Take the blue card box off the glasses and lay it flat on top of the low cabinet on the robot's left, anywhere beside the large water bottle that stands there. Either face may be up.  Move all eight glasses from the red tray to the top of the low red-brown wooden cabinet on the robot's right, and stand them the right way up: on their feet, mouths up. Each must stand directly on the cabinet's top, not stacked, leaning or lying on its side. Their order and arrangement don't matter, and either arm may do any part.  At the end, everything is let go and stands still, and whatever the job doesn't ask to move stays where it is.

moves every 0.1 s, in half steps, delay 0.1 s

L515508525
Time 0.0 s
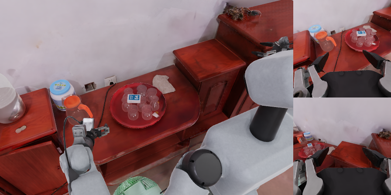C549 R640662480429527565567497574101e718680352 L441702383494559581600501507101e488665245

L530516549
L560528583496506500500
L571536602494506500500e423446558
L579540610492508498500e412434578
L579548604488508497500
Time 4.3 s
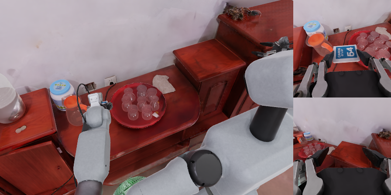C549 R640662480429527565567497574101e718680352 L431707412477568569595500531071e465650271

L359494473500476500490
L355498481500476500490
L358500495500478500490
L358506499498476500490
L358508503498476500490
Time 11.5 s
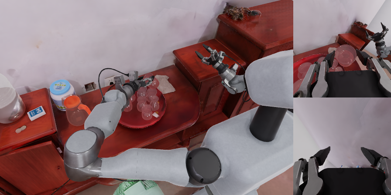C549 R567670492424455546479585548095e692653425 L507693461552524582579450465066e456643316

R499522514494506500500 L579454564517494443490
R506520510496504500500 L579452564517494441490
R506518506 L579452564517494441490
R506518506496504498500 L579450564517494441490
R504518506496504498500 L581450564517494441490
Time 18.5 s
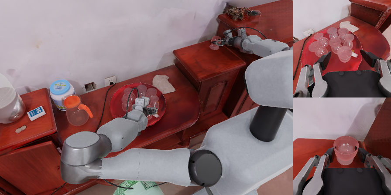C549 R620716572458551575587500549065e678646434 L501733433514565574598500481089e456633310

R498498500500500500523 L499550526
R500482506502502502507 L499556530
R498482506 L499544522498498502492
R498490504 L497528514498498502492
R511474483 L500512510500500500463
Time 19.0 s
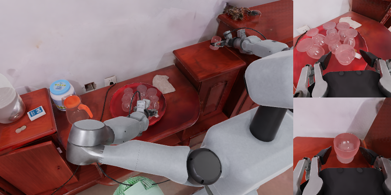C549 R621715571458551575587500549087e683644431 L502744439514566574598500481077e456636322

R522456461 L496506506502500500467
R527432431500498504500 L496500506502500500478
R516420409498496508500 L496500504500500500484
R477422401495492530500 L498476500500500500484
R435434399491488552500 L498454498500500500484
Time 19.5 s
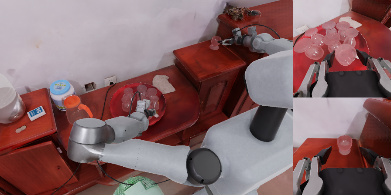C549 R625700555452548574586510550087e696642420 L502744439514567573598500481066e457635321

R419454402489486560500 L500410500
R416462410489486560500 L502384498
R414474414489484560500 L513366515506500494490
R414476414489484560500 L525364529508500490490e504486454
R418480416487486557506 L536378550517498471490e499508472
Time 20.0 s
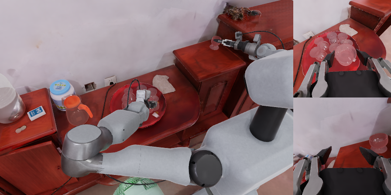C549 R605687532424517563559557556087e704646412 L504719439516566573598497482066e457630311

R416480414485486559506 L545396562524498451490
R414480414485484559505 L537424564525498447490
R412482412487484557500 L535434568525496447490
R414480414487486557500 L541444568523498445490
R412482412485484559500 L543446570523500445490
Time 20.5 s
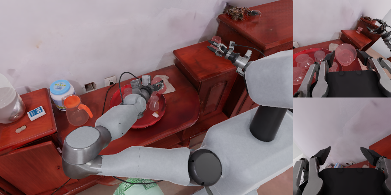C549 R585677512418477553511584553093e699651417 L518697455541534585586454477066e456636315

R414484414488486549500 L541450572523498447490
R418486418490488540500 L543450572523498445490
R441486439493492524500 L547450570521498445490
R456492456496496510500 L545450570523498445490
R481494481 L547446570525498445490
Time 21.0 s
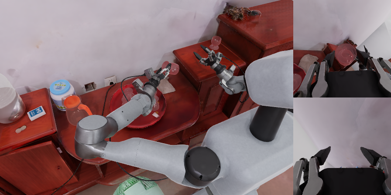C549 R568672495425456549481586547093e690657426 L532681475546488588549421464066e460652337

R490498490 L545452570523498445490
L545450570520498453490
L543450568516498459490
L529456553511498477490
L518468539506498490490
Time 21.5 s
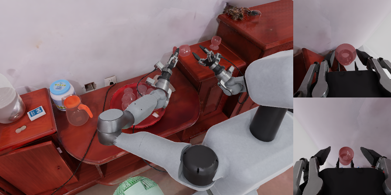C549 R567672494425456549480586547093e690658426 L543671490537462585521414453066e468667354

L499480522
L498490508
L494496502
L496494502
L496494500
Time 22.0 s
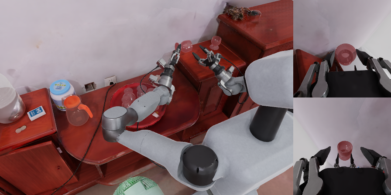C549 R567672494425456549480586547093e689658426 L543670492536461585520414453066e470669357

L498496500
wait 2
R478494503
R456486504
R436476505
R430476509
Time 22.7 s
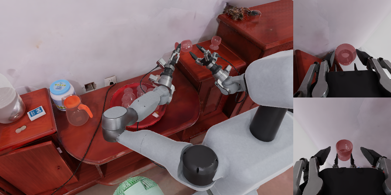C549 R559670495425457549480586546093e686659428 L543669492536461585520414452066e470669357

R446480505502500500481
R466486504502500500481
R486494505502500498460
R492494502502500500464
R498496502502500500475
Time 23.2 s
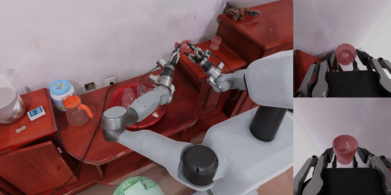C549 R551667495424456548480586547062e681660432 L543669492535461585520414452066e470668357

R498498502500500500481
R502498504500500500481 L504500500500500500524
R502498504500500500481 L504500500500500500524
R527498515502502498490 L481502487500502500519
R551500526e535498478 L459508472500502500505
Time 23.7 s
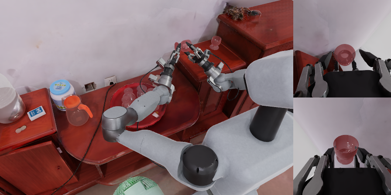C549 R552668496424457548481586546062e683659430 L543668491537460584519415451089e468667354

R565516555507506474490e552476468 L420532458493498512500
R565532573510512452490 L410554448489500521500
R566524583513516447490 L404566449484498537500
R550524575513512445490 L414574452478498551500
R547524572515512445490 L416570454477500555495
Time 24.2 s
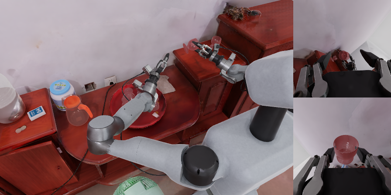C549 R566678512416486553519583552062e693652424 L522682479544481587542418461089e460658338

R548524576515514445490 L418568454477500555495e481422437
R548526576513514445490 L414572456477498555493e489430443
R546522576513512445490 L416570454477500555495
R546524576515512445490 L414572456477498555495
R546524576515512445490 L414568456479498555500
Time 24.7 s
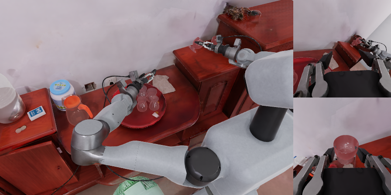C549 R578689531426523563564554556062e694644422 L501700467544523587579444474080e456642323

R544528574513512443490 L418568454477500553500
R544526576513514443490 L416568454477500553500
R542532574513512447490 L416568454479500555500
R542540574513510447490 L416570454479498555500
R543550570508508464490 L424566456482498543500
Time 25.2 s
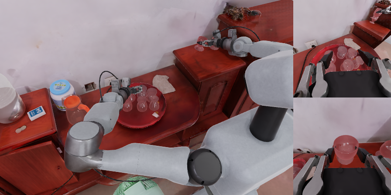C549 R590701549453549573586507551062e686638428 L480719455523558578597487481079e456634316

R535548564505504484490 L432560457484500531500
R534558550502504492490 L446550465491498518500e497512486
R524556533 L457534478498498508500e497518486
R509538518 L477520487
R507526514 L488508495
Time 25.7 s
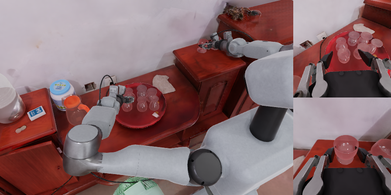C549 R595714559458551575587500549062e677640434 L469729448514566574598501481079e456634313

R504508510 L494504500
R502502504 L494504498
L496504498
L496504498
L496504498
L496502500
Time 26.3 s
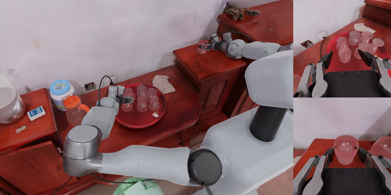C549 R595715560458551575587500549062e676641435 L469729448514566574598501481079e456634313

L498502500
hold
hold
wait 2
R500500500500500500527 L502516508
R500500500500500500527 L503534518
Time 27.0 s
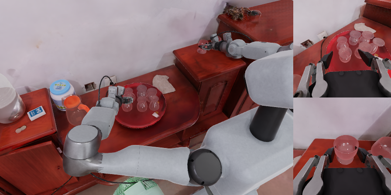C549 R595715560458551575587500549066e676641435 L468730449514565575598501482079e456635315

R500500500500500500522 L507550524
R500498500500500500507 L507556530
L505544522498500500494
L501530514498500500494
R509480482 L500512510500500500465
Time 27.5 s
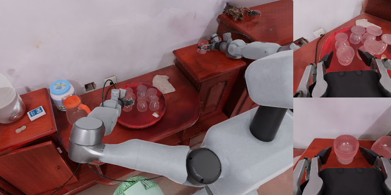C549 R595715560458551575587500549087e679640433 L469741454514566574598500482074e456638324

R520462465 L502506506500500500468
R527434439500498510500 L502500504500500500479
R526420417497494520500 L502498504500500500484
R504428416494492540500 L502476502500500500484
R474438421491488556500 L502454502500500500484
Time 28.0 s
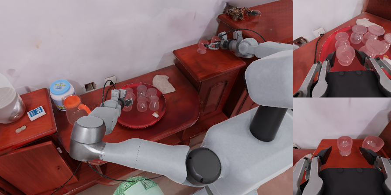C549 R602700545449546573585515551087e693639423 L469741454513567573598500482059e457637324

R462452424489486558500 L504412506
R463460430489488556500 L508384508
R457468430489488556505 L537372526508502492490
R453470430489486558505 L564380537513502483490
R451474432489486558505 L584404540518502465490e496512490
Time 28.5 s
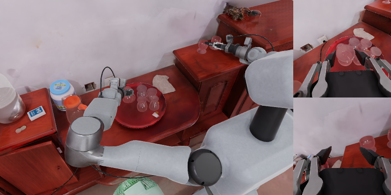C549 R591688527423516561557560556091e702645415 L475717458517563575598494482059e457633319

R453476434489488556500 L586418544522500451490e494530498
R451478432487488553500 L584436542521498445490
R449476429487486555500 L584440542523500445490
R449474431489486556500 L588442544523500445490
R449478431489486556500 L590448544521500445490
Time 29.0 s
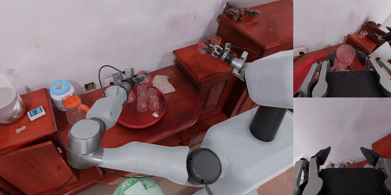C549 R580679510418478553511584553093e698651419 L498698469541532586585452478059e456640322

R449478431490488550500 L592446544523500445490
R449480431490490542500 L592446544523500445490
R461480446495494526500 L592446542523500445490
R468486458497496512500 L594444543523500445490
R487488481 L592446542523502445490
